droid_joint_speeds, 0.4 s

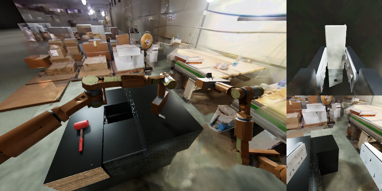R joints 133 -74 -73 -113 13 77 8, 737 -410 557, 97 1 -26, 1 -100 0, 56. L joints -15 107 1 -42 -102 83 -131, 576 -105 371, 0 0 -100, 85 -53 0, 17. Base. Camera 116 0 883, 79 0 -61, 0 -100 0

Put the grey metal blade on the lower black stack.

[0.00, 0.00, 0.00, 0.00, 0.00, 0.00, 0.00, 0.34, -0.01, -0.02, -0.01, -0.02, 0.00, 0.01, 0.00, 0.87, 0.000, 0.000, 0.000]
